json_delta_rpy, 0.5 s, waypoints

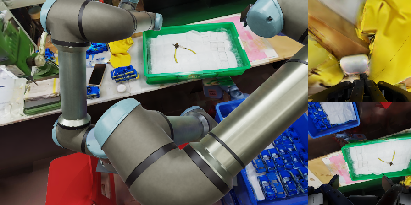R 371 -286 428, 48 -1 -88, 2 100 -1, 88. L 780 350 92, 34 48 -81, -82 58 0, 0. Camera -194 -17 873, 48 10 -87, 10 -99 -5

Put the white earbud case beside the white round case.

{"left": {"position": {"x": -9.5, "y": -16.4, "z": 3.1}, "rotation": {"roll": 0.0, "pitch": 0.0, "yaw": 0.1}}}
